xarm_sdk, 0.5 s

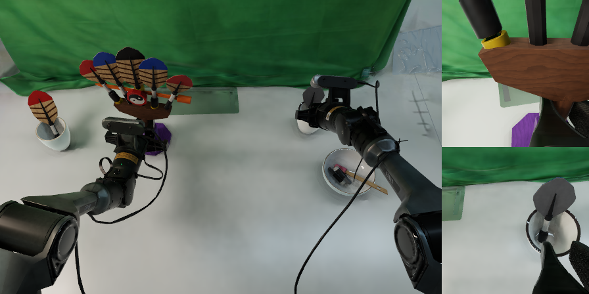R 526 -235 120, 66 4 -75, -2 -100 -7, 23. L 519 179 94, 95 -16 -26, -17 -99 -1, 22. Camera 12 15 824, 51 -2 -86, -1 -100 2
right.set_servo_cartesian([526.3, -234.7, 119.8, -174.5, -41.3, -4.6])
right.set_gripper_position(195)
left.set_servo_cartesian([519.0, 179.3, 93.9, -178.3, -75.0, -11.3])
left.set_gripper_position(189)

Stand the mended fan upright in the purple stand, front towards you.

right.set_servo_cartesian([526.3, -234.7, 119.8, -174.4, -41.2, -4.7])
right.set_gripper_position(201)
left.set_servo_cartesian([518.9, 178.6, 83.2, -178.7, -75.2, -11.3])
left.set_gripper_position(0)
